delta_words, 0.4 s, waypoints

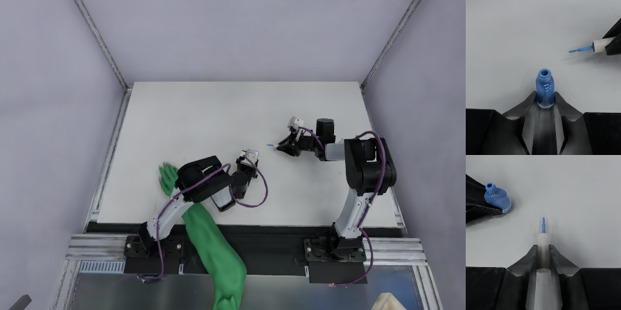R 171 898 555, -87 33 37, 40 4 92, 15. L 62 920 517, 35 3 94, 94 0 -35, 20. Camera 945, -2 87 50, 100 2 0

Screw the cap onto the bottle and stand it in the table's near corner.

R left 35 up 68 near 30 tipnear 8 ccw 6 tipright 36 close 15 L right 0 close 20
